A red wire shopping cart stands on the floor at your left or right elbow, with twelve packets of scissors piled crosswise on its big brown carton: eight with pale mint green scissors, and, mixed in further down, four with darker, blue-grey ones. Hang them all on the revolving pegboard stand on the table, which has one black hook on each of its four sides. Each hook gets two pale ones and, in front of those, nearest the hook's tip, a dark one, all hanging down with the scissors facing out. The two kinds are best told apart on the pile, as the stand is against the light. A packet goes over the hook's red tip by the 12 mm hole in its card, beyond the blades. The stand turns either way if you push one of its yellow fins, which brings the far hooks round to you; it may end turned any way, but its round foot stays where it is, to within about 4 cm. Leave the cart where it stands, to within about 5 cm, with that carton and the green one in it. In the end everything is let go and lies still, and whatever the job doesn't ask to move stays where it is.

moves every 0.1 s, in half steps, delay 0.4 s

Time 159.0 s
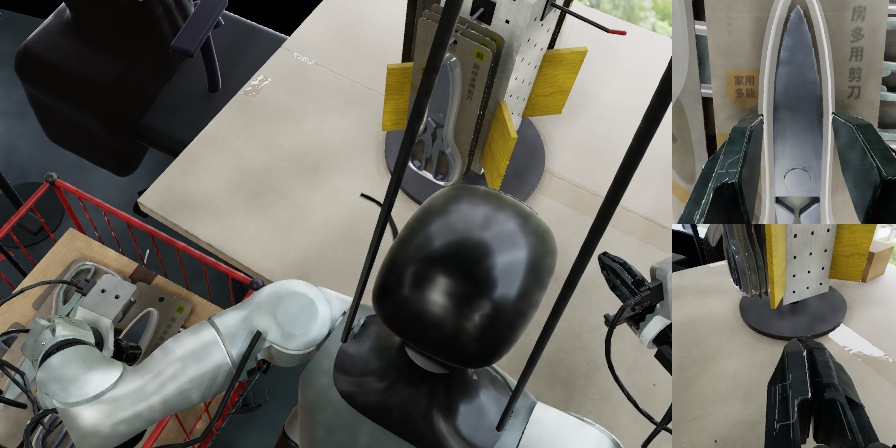C559 R575673344459517589591500542000e582682265 L428722332515594531591499460037e447648293

L500456504
L503476512
L504494510
L500496504
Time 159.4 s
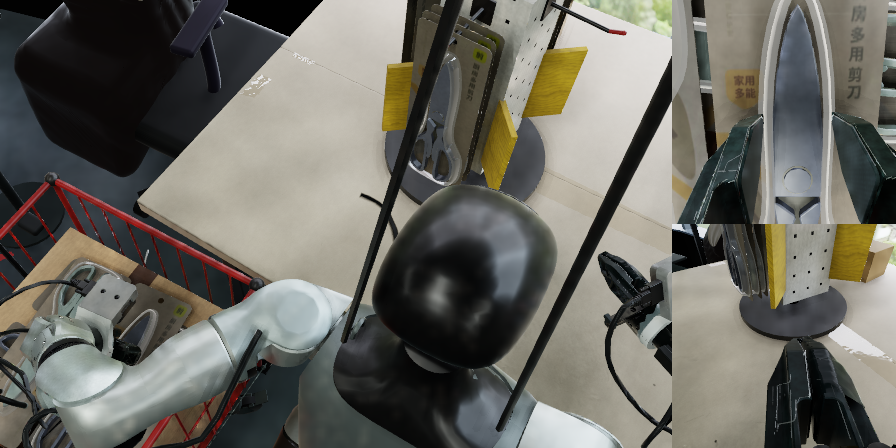C559 R575673344459517589591500542000e582682265 L427719331515595529591498459037e447647293

L500496504
L500498504
L500498504
hold
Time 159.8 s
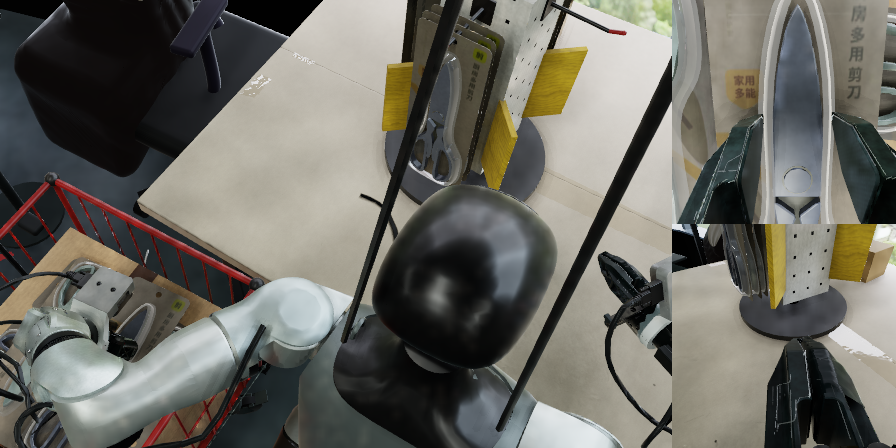C559 R575673344459517589591500542000e582682265 L428716332515594530591498459037e448644293

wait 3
L499476494508498498490
L500452488514496496490
L514422508530496491490
L531406535542500488490
L553394568557504482490
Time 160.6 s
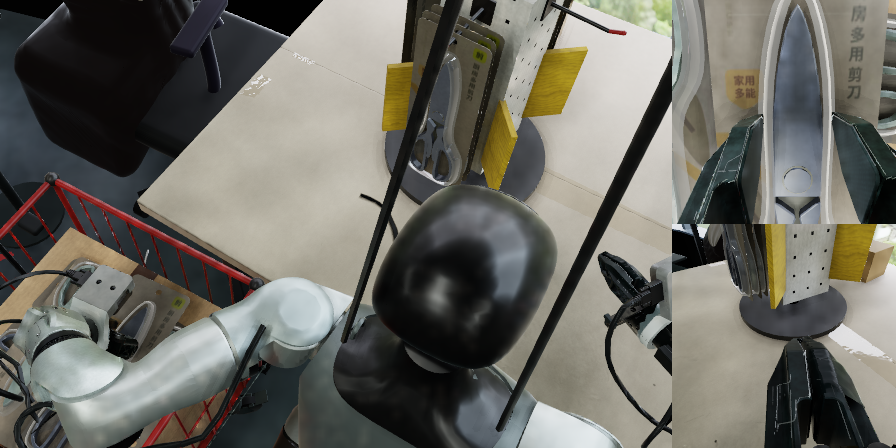C559 R575673344459517589591500542000e582682265 L428715332516594532591499459037e449643291

L568390588562510479490
L577390596565514477490
L583390594564516478490
L590390590565516477490
